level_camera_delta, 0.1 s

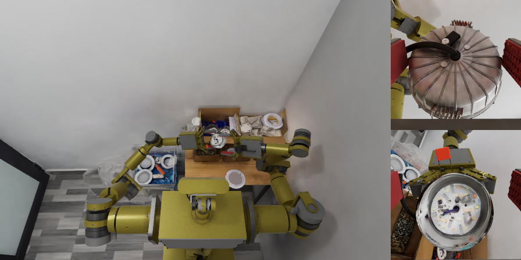R 127 887 526, -83 43 35, -14 -77 62, 82. L 116 939 586, 93 -34 -14, -19 -78 60, 76. Camera 1258, 0 83 56, 100 0 0

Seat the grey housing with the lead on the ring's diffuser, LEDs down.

R501495508495503503501 L500500500500500500494
